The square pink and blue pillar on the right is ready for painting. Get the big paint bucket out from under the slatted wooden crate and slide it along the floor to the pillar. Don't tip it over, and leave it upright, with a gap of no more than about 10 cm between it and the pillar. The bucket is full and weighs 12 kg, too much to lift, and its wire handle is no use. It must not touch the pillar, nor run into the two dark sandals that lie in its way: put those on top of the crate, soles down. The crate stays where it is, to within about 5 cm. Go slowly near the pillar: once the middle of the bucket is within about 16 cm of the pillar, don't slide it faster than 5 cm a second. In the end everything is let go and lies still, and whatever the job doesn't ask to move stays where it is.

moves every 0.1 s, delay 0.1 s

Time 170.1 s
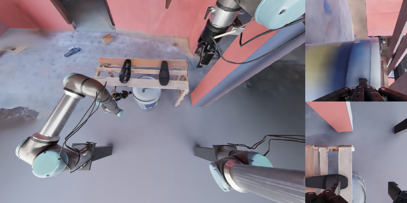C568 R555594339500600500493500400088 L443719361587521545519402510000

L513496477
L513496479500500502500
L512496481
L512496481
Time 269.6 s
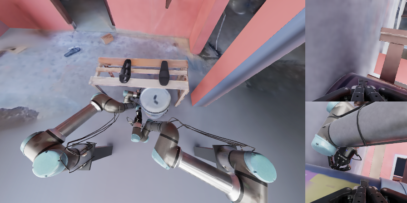C568 R465737325505525597483405525000 L488784374591542500540412527000

R495479500502500501500 L500503497
R495481500 L500503498
R495482500502501501500 L500502498
R496484500
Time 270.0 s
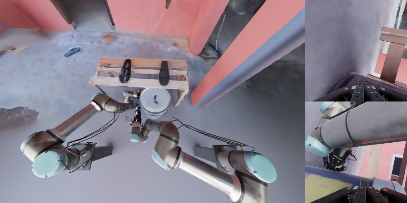C568 R464732325504524597484404524000 L488784374591542499540413527000

R498485501
R500487502502500501500
R501488502
R503489502
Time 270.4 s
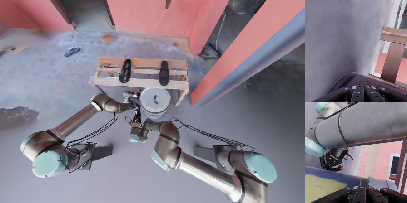C568 R464729325505523597484404523000 L488784374591542499540413527000

R503490503
R504490503
R503491503501501501500
R503492503
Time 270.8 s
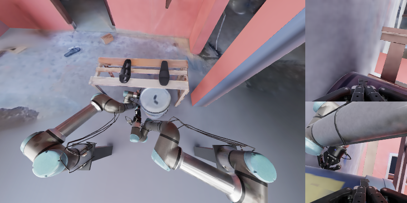C568 R465727325505522598484404522000 L488784373591542499540413527000

R502493503
R503493502
R503494502
R503494502 L501499500
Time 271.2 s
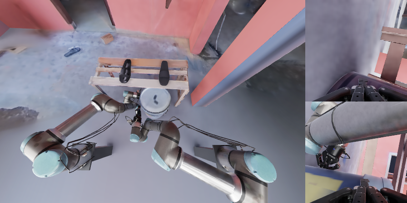C568 R465726325505521598485404522000 L488785373591542499540413527000

R503495503 L501498499
R504495503 L502498498
R504496503 L502498497
R503496502 L502499497
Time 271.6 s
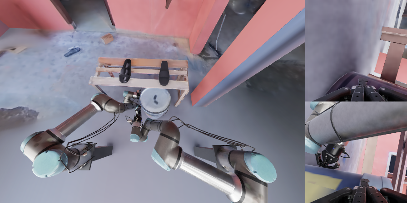C568 R466726325505521598485404522000 L488784373591542499540413527000

R503496502 L502499497
R503496502 L502499497
R503495503 L502498497
R503495503 L501498497
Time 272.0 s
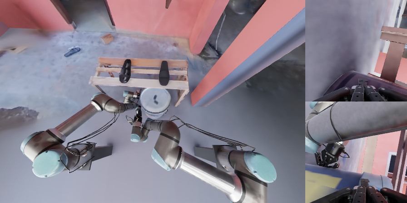C568 R467726326505521598485404522000 L489784372591542499540413527000

R502496503 L501498498
R502496503
R501496503
R501496503
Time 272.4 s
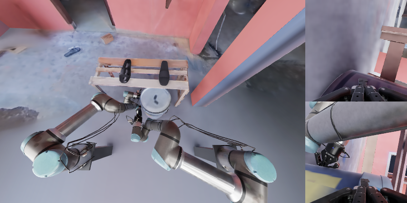C568 R467725326505521598485404522000 L489784372591542499540413527000

R501497503
R501497502
R501497502
R501497502
R502495503 L501500498
R503493503 L503500497
R504492504 L504500496
R505490505 L505500495
R506489506 L505499494
R507488507 L505499493
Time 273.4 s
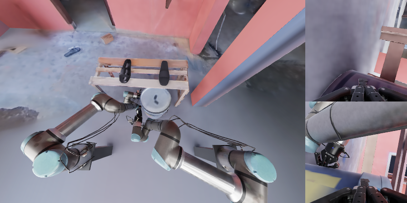C568 R467725326504522598485404522001 L489783372591542500540413527000

R508488507 L505498492
R509487507 L505497492
R510487507 L505497492
R511486507 L505496492
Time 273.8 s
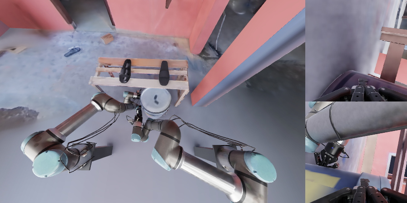C568 R468724326504522597484404522001 L489783372591542501541413528000

R512486507 L505496492
R511487506501501501500 L504496493
R513486505501500501500 L504495492500501499500
R516484504 L504494491500500499500
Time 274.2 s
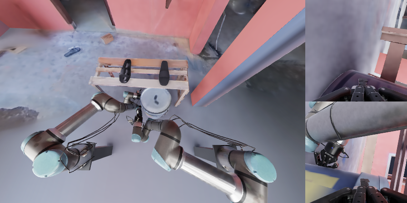C568 R468724325503522597484404522001 L489783371590543501541413528000

R516485502501499501500 L503494490500499499500
R514487500501498501500 L501496489500498499500
R516486497501497501500 L501495487500497499500
R519485494502495501500 L502496486500496499500
